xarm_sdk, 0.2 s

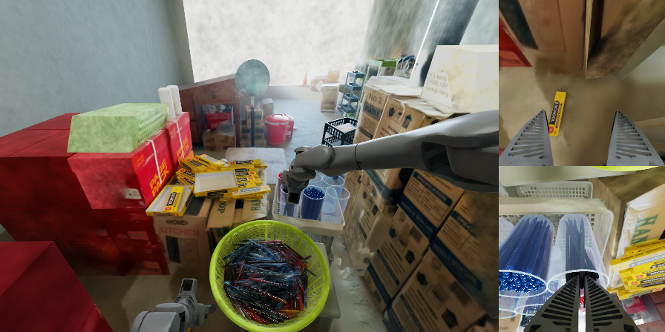R 761 -146 127, 66 -6 -75, 19 98 10, 7. L 428 231 -183, 50 0 -86, 0 -100 0, 119. Base. Camera 38 26 670, 86 1 -51, 0 -100 -1
right.set_servo_cartesian([761.3, -146.0, 127.4, 172.5, 41.2, 164.0])
right.set_gripper_position(48)
left.set_servo_cartesian([427.9, 231.5, -182.9, -179.7, -30.2, 0.0])
left.set_gripper_position(839)
base.move(0.0, 0.0, 0.0)

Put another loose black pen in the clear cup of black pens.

right.set_servo_cartesian([761.2, -146.7, 126.2, 172.5, 41.2, 164.0])
right.set_gripper_position(21)
left.set_servo_cartesian([428.0, 231.5, -182.6, -179.7, -30.2, 0.0])
